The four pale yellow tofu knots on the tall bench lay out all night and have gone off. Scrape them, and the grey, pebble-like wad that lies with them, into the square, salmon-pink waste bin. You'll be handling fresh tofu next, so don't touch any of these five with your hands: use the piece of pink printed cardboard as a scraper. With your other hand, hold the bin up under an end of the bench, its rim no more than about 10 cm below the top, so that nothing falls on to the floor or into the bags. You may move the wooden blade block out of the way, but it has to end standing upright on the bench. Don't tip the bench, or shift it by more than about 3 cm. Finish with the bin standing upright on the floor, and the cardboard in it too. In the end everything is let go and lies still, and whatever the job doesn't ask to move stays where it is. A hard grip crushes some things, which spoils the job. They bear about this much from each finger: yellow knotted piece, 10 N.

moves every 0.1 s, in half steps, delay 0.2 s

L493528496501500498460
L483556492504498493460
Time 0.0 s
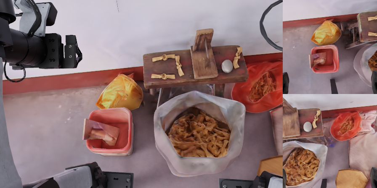C566 R575603313503587550600500494098 L438607321506590544600497493098

L478576488505498490469
L482548497512500492490
L487540506519504492495
L486544508521506492500
L482560501518504491500
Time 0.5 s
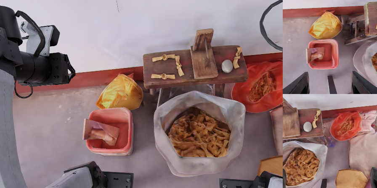C566 R575603313503587550600500494098 L434621318508591541600493497051

L487544504517504493500
L488542510519506492500
L486544510521506492500
L480560504520504490500
L487544506517506493500
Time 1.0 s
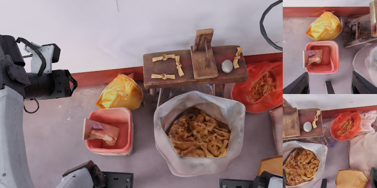C566 R575603313503587550600500494098 L430636315512589544599487499051

L486542508519506492500
L484544511521506494500
L480562504518504491500
L487546506517506493500
L484544511519506494500
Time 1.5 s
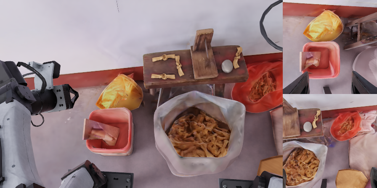C566 R575603313503587550600500494098 L426651312517586548598480501051

L482550509519506492500
L478566504516504491500
L485552506514506492500
L484548509517506495500
L480550510519506494500
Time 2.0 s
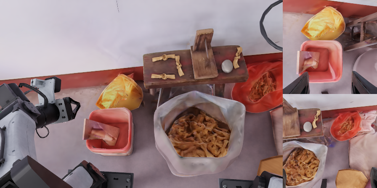C566 R575603313503587550600500494098 L422665310521584550597474503051

L478566504519504492500
L485552504517506493500
L481548508519506494500
L478550511522506496500
L476566505519504492500
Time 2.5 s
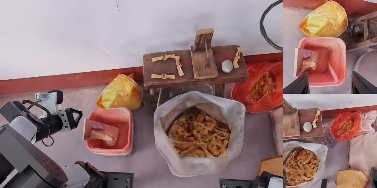C566 R575603313503587550600500494098 L418678308525580554595469502051

L485552504517506493500
L481548508520504496500
L478550509522504496500
L476566503519504492500
L484550503517504493500
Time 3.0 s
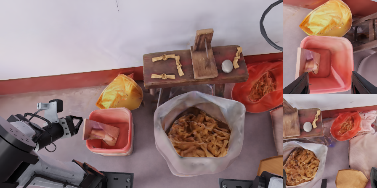C566 R575603313503587550600500494098 L414692307528577558593464503051

L476546509518504497500
L468548511520504498500
L467562508519502494500
L478552502517502495500
L485540504517502495500
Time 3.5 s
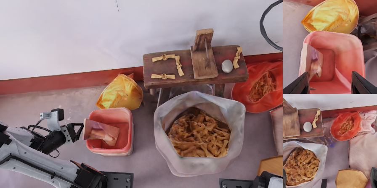C566 R575603313503587550600500494098 L409707305531573561591459502051

L487530506517504495500
L487530506515502494500
L493526504512502492500
L501518502512502492500
L503514503510502491500
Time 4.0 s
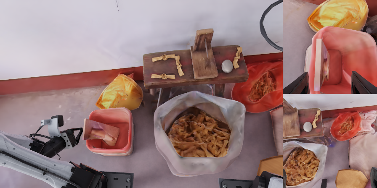C566 R575603313503587550600500494098 L405716304532570564591458501051

L505512503510500491500
L505510503510500491500
L506510500510500491500
L506510500509500489500
L507506502510500491500
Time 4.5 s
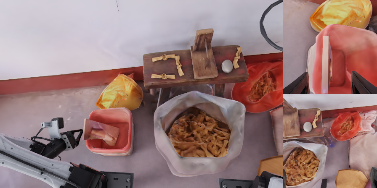C566 R575603313503587550600500494098 L404721304532569565590457500051

L509500504508502491500
L513494502507502490500
L513492502507500490500
L515494502507500490500
L519494501505500488500
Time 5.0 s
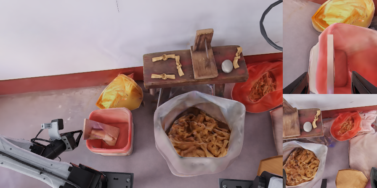C566 R575603313503587550600500494098 L402722304532568566591458499051

L518494499503500489500
L513496500502500491500
L508496500
hold
hold
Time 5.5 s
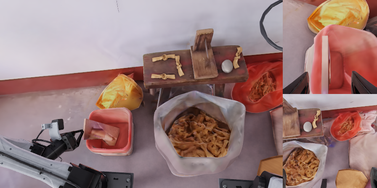C566 R575603313503587550600500494098 L404721304535565567589454498051

hold
hold
L504520505
L509538510
L513548515500500500500
L508548521
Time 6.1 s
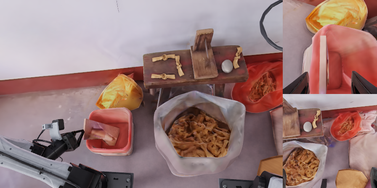C566 R575603313503587550600500494098 L406723304536565567588452499051

L500536527
L494526529504496505500
L494520531504496505500
L496520530503496503500
L494514523
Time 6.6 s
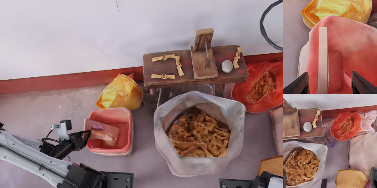C566 R575603313503587550600500494098 L409731307537565567587451498051

L492508517
L491502511501496504460
L492500509501498504460
L494500508501498504467
L496500507501500504488
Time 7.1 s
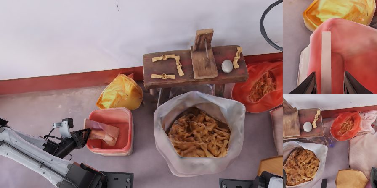C566 R575603313503587550600500494098 L409733309536564567588452499012

R478508502510488497461 L497498505501500502492
R458516506521478494461 L497498503501500502492
R442518509531468491479 L499498502501500502492
R434502515541464490500
R445490524541466490500 L498468501500500500492
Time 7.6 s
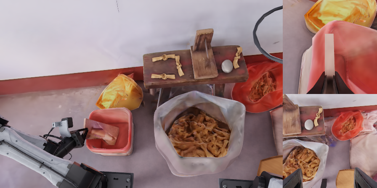C566 R570608311501586551600499501060 L408733310535564568588453499009

R452490529537470491500 L502438499
R459492531533472492500 L502410499498500499492
R468492526527480494500 L495424504
R467488522528480496500 L496426501
R464488519530478495500 L507426494494498493492
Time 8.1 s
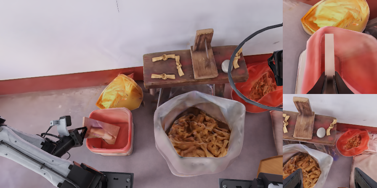C566 R561611313493576565598493518060 L408721310535564568589454498009

R457492517530474495500 L512412490493498492492
R465490516526480495500 L508430493493498492492
R466486518527480494500 L507432494493498492492
R464488519527478494500 L514428490493498490492
R459494516529476494500 L518412489493498490492
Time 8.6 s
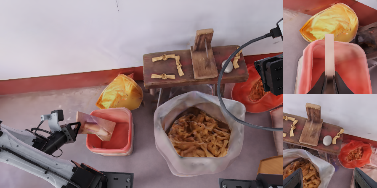C566 R555613314488569571595489528060 L408709310535564568588453499009

R467488514526480495500 L512428490493498492492
R465486514528480496500 L514430490493498492492
R463486517530478495500 L521428486490498488492
R454492515530474495500 L521412486490498488492
R465486514526480497500 L516430489491498492492
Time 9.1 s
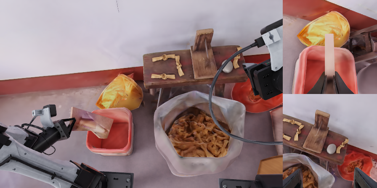C566 R549616315481562576591482537060 L409695310536564568587451500009

R463482515528480496500 L517432487491498490492
R461482516530478495500 L517428487490498488492
R453488511532474495500 L512410490491498490492
R466486512526480497500 L504424493494498495492
R464482513529480498500 L508426491492498494492
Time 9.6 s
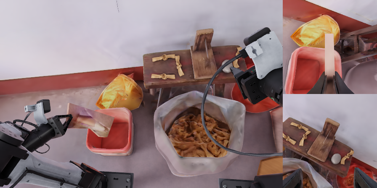C566 R542618316473555579585476546060 L411680309537564567586449502009

R460482514530478497500 L515424487491498490492
R453488510532474497500 L513408488491498490492
R463482509529480498500 L506424492492498494492
R463478509529480498500 L512424492491498492492
R459476510530478497500 L523424493488498487492
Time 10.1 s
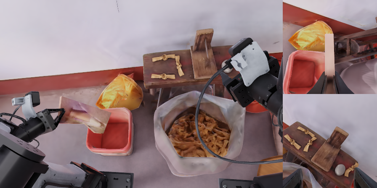C566 R536621317465548581578468553060 L411664310537564567585448503009

R453484510532474497500 L524408495488496487492
R462484507529480498500 L515422496490496493492
R460482507529480498500 L525426501485494486492
R457480508530478497500 L535430506479492479492
R450484508532474497500 L541418513476492476492
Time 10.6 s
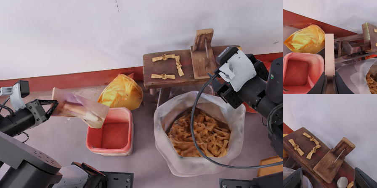C566 R530623318457541581572461558060 L413651311540564565583444505009

R463486509527480499500 L527434507483490484492
R459486508530478497500 L534442511479486479492
R450484508534474496500 L545448518473484472492
R452488506532474497500 L542450521474486476492
R447490505534470496500 L540448530474484474492
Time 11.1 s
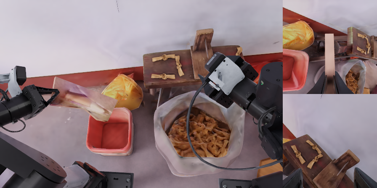C566 R523625319448533579563453561060 L421641316548565559573433514009

R442486507539468497500 L543452533470480469492
R449482504535472498500 L533464526474482474492
R447482503537470498500 L536464531473482470492
R444478502541468498500 L540462536470480467492
R450480500535474500500 L530464531476482474492
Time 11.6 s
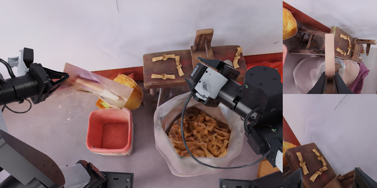C566 R515629320437526573551443564060 L430633323555564553561426527009

R449484498535472498500 L537460533478484473492
R453478497537474500500 L532460530478482473492
R454480499535474500500 L533458534480484473492
R465482495527480500500 L524466524486488479492
R469478494527482500500 L518470520488488481492
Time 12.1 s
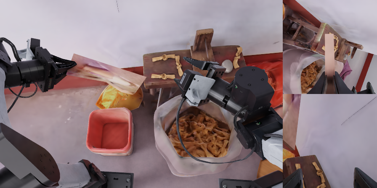C566 R507632321427519566539433563060 L438628331561563548547422543009

R471478494525484501500 L515472516489490482492
R471486494521484500500 L516470518491492484492
R476488495519486501500 L516470518492494488492
R477486494519488501500 L513472515493494490492
R479486494517488501500 L512474513495494489492
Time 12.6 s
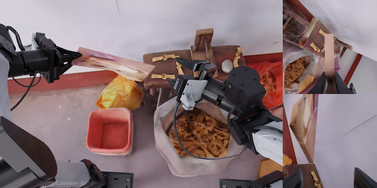C566 R503632321422514561534427560060 L441625334565560546537422551009

R479488494515488502500 L512476511495494489492
R480488495515488502500 L512476511495494491492
R482488495513490500500 L507478510496496493492
R486484496513492500500 L502480508498496494492
R488482495511494503500 L499482504
